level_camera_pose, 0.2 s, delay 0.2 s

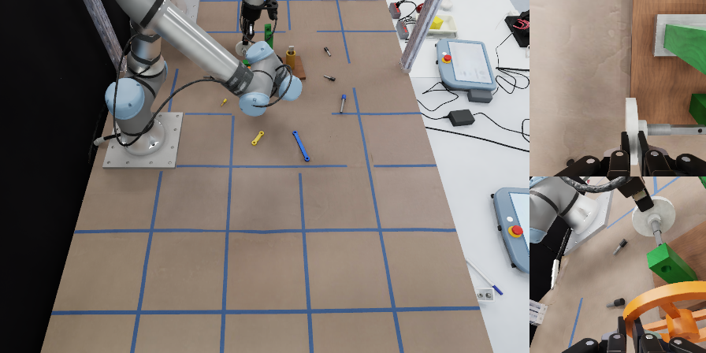R -91 908 983, -56 45 69, 70 71 10, 11. L -79 909 1172, -21 98 -3, 15 0 -99, 11. Camera 1018, 0 86 51, 100 0 0
R477727496444545569570571510011 L480727543479598497515500401011

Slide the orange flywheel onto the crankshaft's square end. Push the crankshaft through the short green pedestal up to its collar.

R477727496444545569570571510000 L481727542479598495514498401000
